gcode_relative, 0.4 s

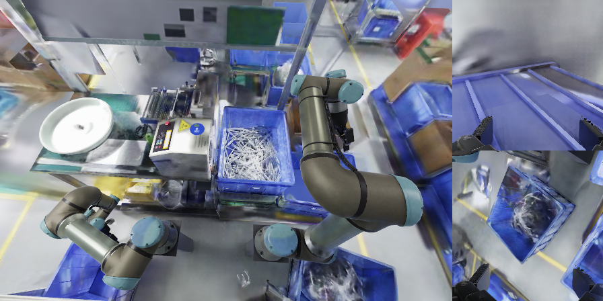R 386 -529 1031, -56 -30 -77, 74 23 -63, 88. L -14 752 196, -50 -38 -78, -18 -84 52, 88. Camera -82 -46 1798, 48 2 -88, 5 -100 1

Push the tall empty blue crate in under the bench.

T1 G91 G1 X0.0 Y0.0 Z0.0 A0.0 B0.0 C0.0 S87.6
T2 G91 G1 X-16.9 Y8.2 Z-0.1 A-0.2 B0.4 C1.7 S87.3
